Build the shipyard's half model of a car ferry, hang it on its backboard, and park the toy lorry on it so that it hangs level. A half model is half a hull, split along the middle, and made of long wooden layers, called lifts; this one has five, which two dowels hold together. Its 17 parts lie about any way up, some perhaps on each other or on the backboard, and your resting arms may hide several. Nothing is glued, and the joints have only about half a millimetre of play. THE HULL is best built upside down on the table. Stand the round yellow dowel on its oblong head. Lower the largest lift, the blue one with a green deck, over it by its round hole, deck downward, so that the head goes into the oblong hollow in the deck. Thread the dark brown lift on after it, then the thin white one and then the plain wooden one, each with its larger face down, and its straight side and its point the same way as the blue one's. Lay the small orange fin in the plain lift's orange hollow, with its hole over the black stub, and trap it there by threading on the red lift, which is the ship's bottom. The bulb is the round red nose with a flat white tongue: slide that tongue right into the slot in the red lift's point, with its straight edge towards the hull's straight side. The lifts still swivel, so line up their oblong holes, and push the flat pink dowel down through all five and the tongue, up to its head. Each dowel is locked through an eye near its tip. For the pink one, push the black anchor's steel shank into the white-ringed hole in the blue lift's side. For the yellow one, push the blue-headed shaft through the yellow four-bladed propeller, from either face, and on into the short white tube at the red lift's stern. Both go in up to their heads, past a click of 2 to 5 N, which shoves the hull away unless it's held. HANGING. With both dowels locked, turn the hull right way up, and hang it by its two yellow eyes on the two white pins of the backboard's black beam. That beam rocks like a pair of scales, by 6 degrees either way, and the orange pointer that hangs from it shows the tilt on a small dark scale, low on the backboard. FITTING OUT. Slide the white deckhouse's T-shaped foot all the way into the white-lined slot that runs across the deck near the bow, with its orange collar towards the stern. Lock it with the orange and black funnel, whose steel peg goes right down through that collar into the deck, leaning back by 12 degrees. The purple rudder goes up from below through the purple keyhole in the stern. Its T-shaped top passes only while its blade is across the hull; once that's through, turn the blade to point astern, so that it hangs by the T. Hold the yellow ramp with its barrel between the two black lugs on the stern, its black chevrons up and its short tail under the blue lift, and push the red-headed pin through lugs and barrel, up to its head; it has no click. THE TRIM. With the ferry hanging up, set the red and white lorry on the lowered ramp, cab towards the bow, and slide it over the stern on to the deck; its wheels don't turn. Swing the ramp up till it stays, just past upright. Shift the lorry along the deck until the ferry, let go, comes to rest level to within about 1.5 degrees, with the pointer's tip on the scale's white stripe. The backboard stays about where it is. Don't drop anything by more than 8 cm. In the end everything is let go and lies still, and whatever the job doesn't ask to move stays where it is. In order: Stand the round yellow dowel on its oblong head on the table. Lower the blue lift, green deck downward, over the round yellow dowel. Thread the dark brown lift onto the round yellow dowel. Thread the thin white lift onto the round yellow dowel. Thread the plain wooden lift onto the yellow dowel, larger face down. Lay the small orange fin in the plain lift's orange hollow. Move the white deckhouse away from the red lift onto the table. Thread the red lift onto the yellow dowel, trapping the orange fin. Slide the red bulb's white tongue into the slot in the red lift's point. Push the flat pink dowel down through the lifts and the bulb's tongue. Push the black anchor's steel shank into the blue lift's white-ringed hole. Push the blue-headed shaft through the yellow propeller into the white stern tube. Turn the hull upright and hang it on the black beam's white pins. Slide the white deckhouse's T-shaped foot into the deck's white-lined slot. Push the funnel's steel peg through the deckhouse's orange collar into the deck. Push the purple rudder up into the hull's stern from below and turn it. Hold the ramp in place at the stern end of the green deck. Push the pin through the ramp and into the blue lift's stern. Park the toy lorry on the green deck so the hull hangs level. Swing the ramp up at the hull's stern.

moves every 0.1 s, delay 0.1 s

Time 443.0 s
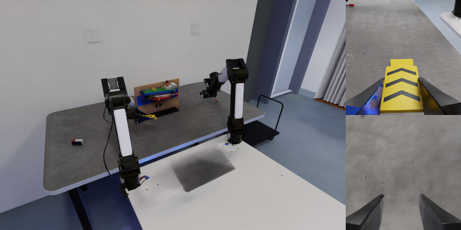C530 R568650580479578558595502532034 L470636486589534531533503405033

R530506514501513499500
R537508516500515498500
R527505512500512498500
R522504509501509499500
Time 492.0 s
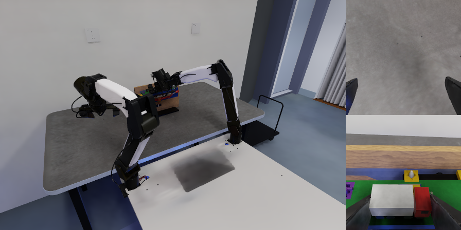C530 R475615534455548575586500551054 L424612443490582557599500517088

R504499502500499500490
R505499502
R506499502
R506499503
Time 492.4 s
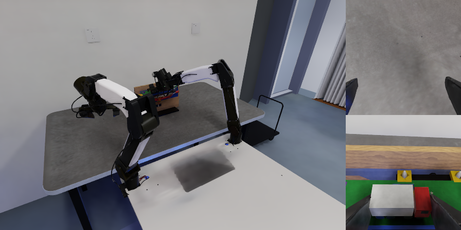C530 R477615535455548576586500551054 L424612443490582557599500517088

R504499501
hold
hold
hold
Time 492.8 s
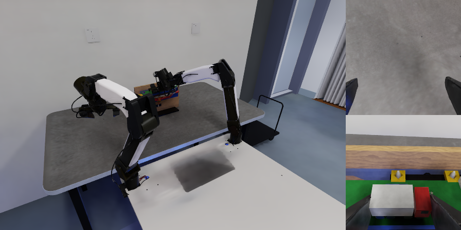C530 R477615536455548576586500551054 L424612443490582557599500517088

hold
hold
hold
hold
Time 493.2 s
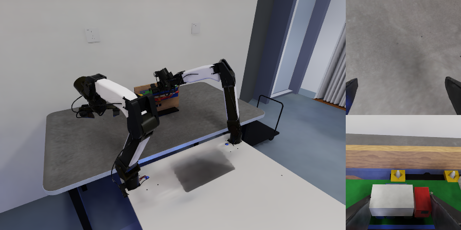C530 R478614536455548575586500551054 L424612443490582557599500517088

hold
R499499500501500500517
R499499500501500500517
R500499500500500500514
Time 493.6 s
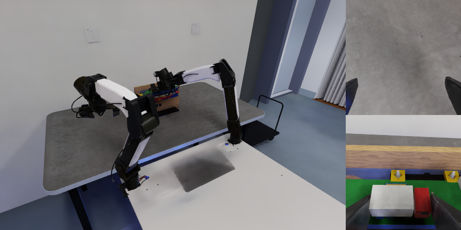C530 R478614536454548575586500552068 L424612443490582557599500517088

hold
hold
hold
hold
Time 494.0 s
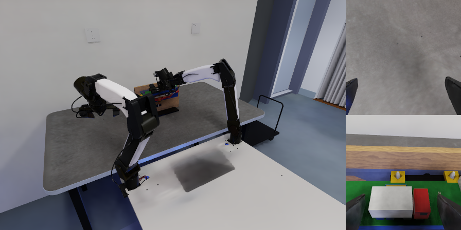C530 R478614536455548575586500552070 L424612443490582557599500517088

hold
hold
hold
hold
R502498496 L493503513502502503460
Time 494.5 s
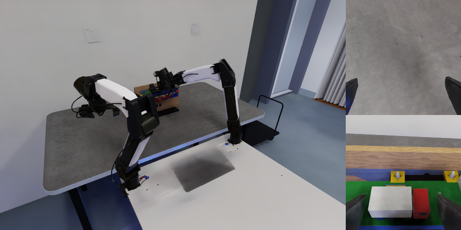C530 R478614536455548575586500552070 L424612443490582557599500517088

R505495491 L485505526505505506460
R507493488 L480507534507506508460
R505497493 L486504523505504506460
R506498493 L488503524506505506460
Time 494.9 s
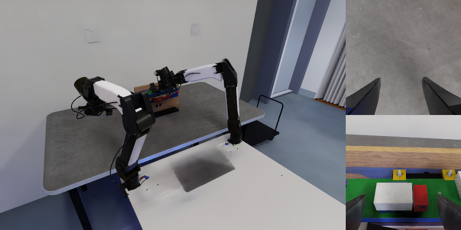C530 R479611533454547575585500552070 L418614453488577562599507511027

R507498491 L488505530507507507474
R508494488 L487507537509509508493
R510491485500501500519 L489506539510509509500
R513488482500501500519 L491505540511509509500
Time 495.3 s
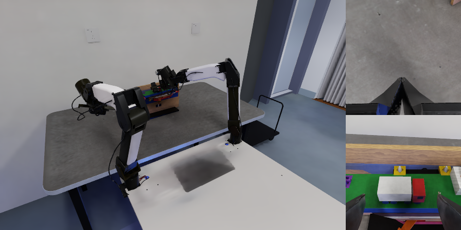C530 R482609528454548575585500552079 L414617465487570570599515503000

R513488482500501500510 L493504536510508509500
R508494490 L496504536510509509500
R504501497 L498505539511509509500
R502503500 L500504533510508508500
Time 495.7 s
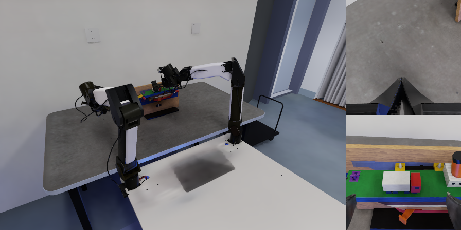C530 R485605524454547575585500552088 L412620478488560579596526494000

R501502500 L503504532511508508500
R501502500 L506504535512510509500
R501502500 L506503528510508507500
L510502527511508508500
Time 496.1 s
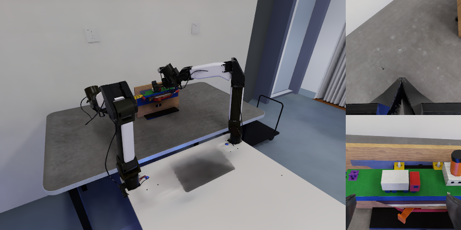C530 R485605524454547575586500552088 L413623490492549587593536488000

L514504531513510510500
L512503523510508507500
L514501521511507507500
L520502524513509509500
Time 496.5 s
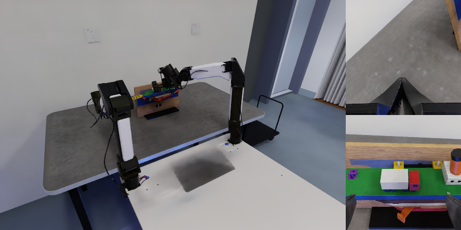C530 R485605524455547575586500552088 L418624499497536593587547485000

L529505525515512510500
L531503522516512510500
L534500517517511510500
L536499513517511510500
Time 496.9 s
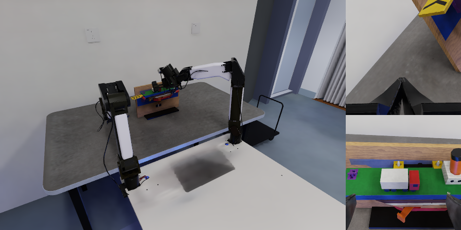C530 R485605524455547575586500552088 L430628507508519598578560481000

L537498508517511509500
L538498505517510509500
L525498502512506506500
L518497507508504503500
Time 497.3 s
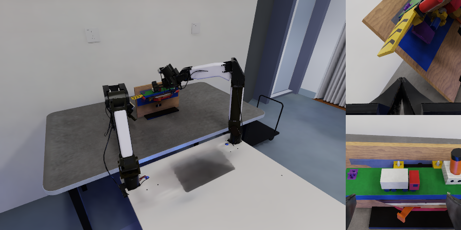C530 R485605524455547575586500552088 L443628510521502598569571484000

L516498512506503502500
L514499515503502501500
L507498516
L501494512
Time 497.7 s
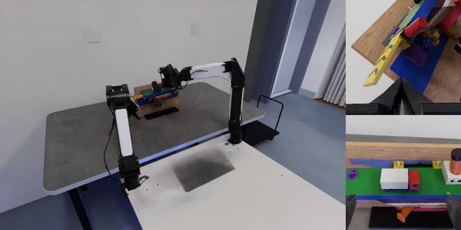C530 R485605524455547575586500552088 L448625515525496597566574486000

L500493507
L499490503
L499489501
L499489500
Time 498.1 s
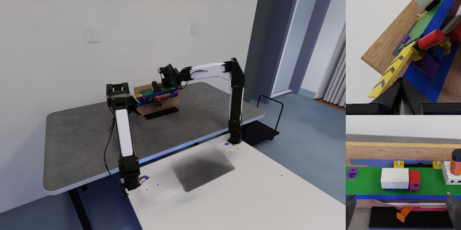C530 R485605524455547575586500552088 L448620517524496597566574486000

L499488500
L501488501
L503489502
L506490504
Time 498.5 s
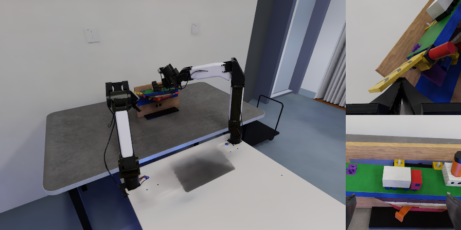C530 R485605524455547575586500552088 L449613517524496597566574486000

L507491505
L509493506
L510494507
L506499505
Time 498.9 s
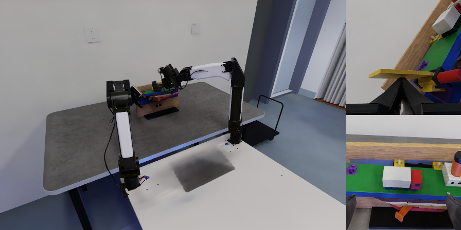C530 R485605524455547575586500552088 L453609519525496597566574486000

L505501505
L506502506
L508501506
L504502504
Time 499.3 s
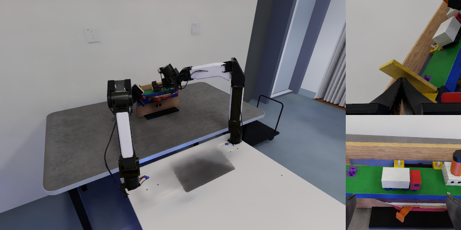C530 R485605524455547575586500552088 L456607521525496597566574486000

L502503504
L503504505
L505504505
L506504505
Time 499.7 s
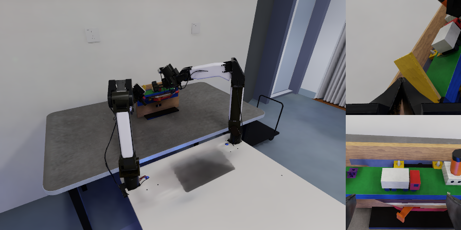C530 R485605524455547575586500552088 L458607522524497597566574486000

L504504504
L501505503
L499504502
L499503501
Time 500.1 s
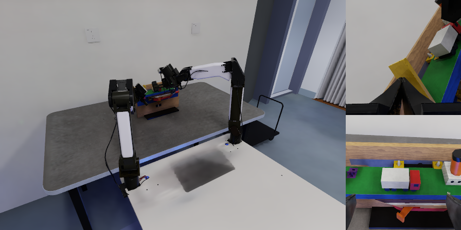C530 R485605524455547575586500552088 L459607523524497597566574486000

L499503501
L499503501
L499503501
L500502501
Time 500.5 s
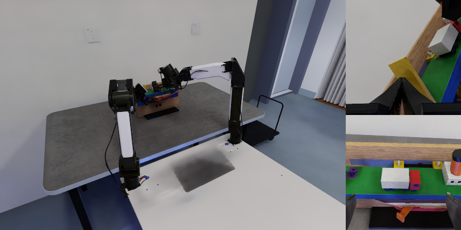C530 R485605524455547575586500552088 L459608523524497597566573486000

hold
hold
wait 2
L494501490
L488501479
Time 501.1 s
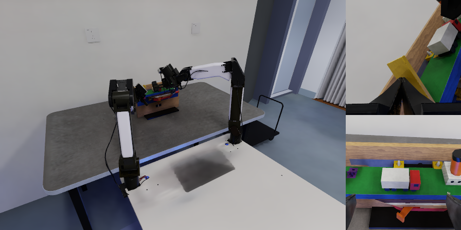C530 R485605524455547575586500552088 L459609522523498597567573486000

L494506473500500494500
L504511473499501488500
L514516478498501482540
L518515482498500479540
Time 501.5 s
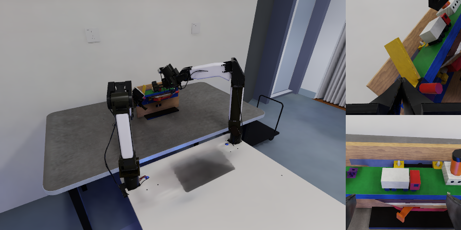C530 R485605524455547575586500552088 L458613512522498597576563484011

L520514484498500478540
L519513485498499478540
L518512484498499478540
L517511482498499478529
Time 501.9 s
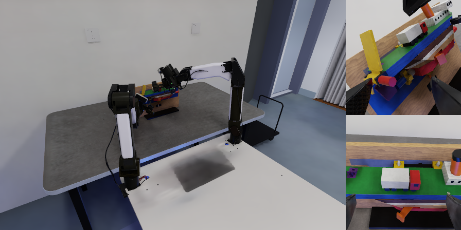C530 R485605524455547575586500552088 L466620506521497598590540482075

L509505488499499486513
L508504489499499488500
L508505487499499487500
L509506487499500487500
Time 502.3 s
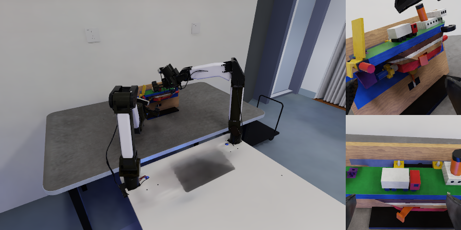C530 R485605524455547575586500552088 L471623501519496598596521482088

L504502492500499491500
L504501492500499493500
L504501492500500493500
L504501492500500494500
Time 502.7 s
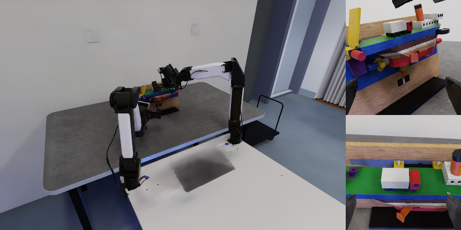C530 R485605524455547575586500552088 L473625498518496598598510482088

L503501492500500494500
L503501492500500494500
L503501493500500494500
L503501493500499495500
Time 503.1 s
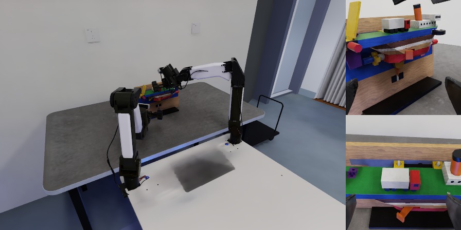C530 R485605524455547575586500552088 L474626496518495598598503482088

L502500495501499497500
L500499497
L500498498
L500498498
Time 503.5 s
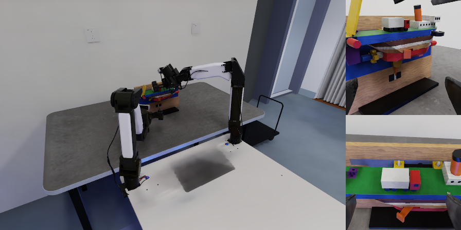C530 R485605524455547575586500552088 L475626495517495598599500483088

hold
hold
hold
hold
hold
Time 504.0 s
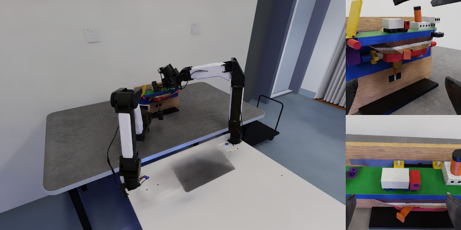C530 R485605524455547575586500552088 L475626495517494598599500483088

hold
hold
hold
hold
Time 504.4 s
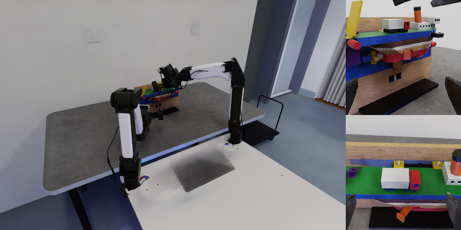C530 R485605524455547575586500552088 L475626495517494598599500483088

hold
hold
hold
hold
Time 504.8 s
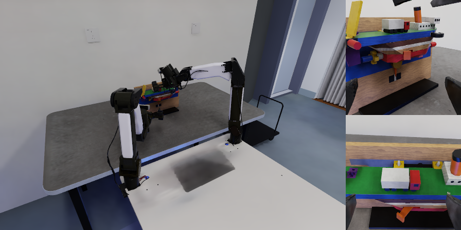C530 R485605524455547575586500552088 L475626495517494598599500483088

hold
hold
hold
hold
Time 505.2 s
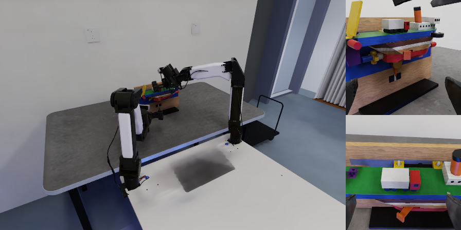C530 R485605524455547575586500552088 L475626495517494598599500483088

done
